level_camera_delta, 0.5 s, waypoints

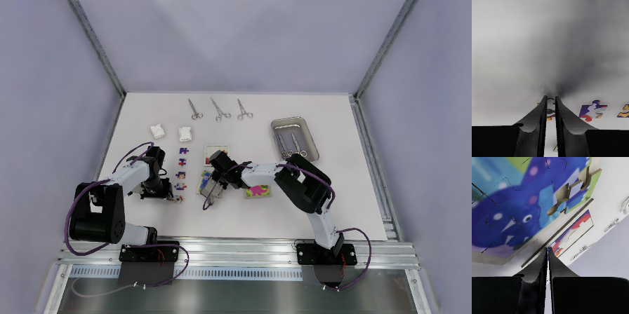R -66 928 517, -42 78 47, -73 -60 34, 0. L -262 929 377, -6 100 -1, 2 1 100, 7. Camera 942, 0 86 52, 100 0 0

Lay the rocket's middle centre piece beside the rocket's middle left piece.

R497489502501500502500 L500494503504500500515
